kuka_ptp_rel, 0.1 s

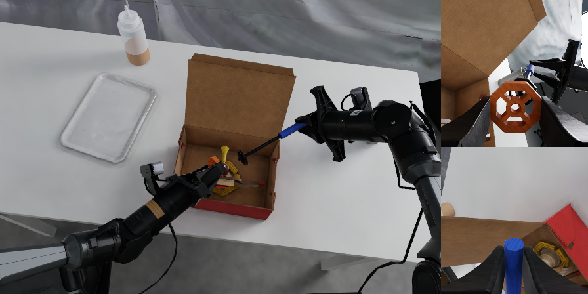R joints -3 94 -71 37 52 35, 377 -149 209, 35 53 -77, -60 -50 -62, 15. L joints -61 73 -21 -29 -42 -45, 238 33 210, 76 -63 -12, -21 -43 88, 43. Camera -2 14 851, 42 2 -91, 14 -99 5

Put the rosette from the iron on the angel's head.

R: PTP_REL {A1 -0.40, A2 -1.34, A3 0.96, A4 -1.71, A5 -2.79, A6 -1.46}
R: GRIP(0.0)
L: PTP_REL {A1 1.80, A2 -0.42, A3 -2.07, A4 0.64, A5 6.28, A6 2.65}
L: GRIP(32.1)
